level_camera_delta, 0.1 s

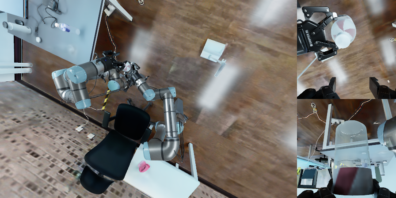R -397 861 -8, -69 38 61, -66 0 -75, 68. L -359 719 44, 32 90 29, -67 0 74, 65. Camera 1954, -24 93 -27, 97 25 0

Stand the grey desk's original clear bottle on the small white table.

R447482392500485500460 L500500500500500500501
